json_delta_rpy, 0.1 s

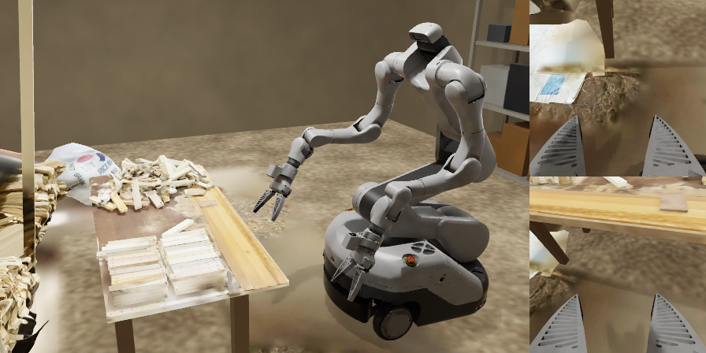R 559 -237 -50, 61 24 -76, 31 -95 -6, 119. L 420 235 -164, 49 1 -87, 0 -100 -1, 119. Base. Camera 1218 1697 869, -30 -89 -34, -95 32 0

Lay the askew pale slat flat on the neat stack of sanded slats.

{"right": {"position": {"x": 16.8, "y": -6.6, "z": 30.8}, "rotation": {"roll": -0.2, "pitch": -1.3, "yaw": 3.8}}}
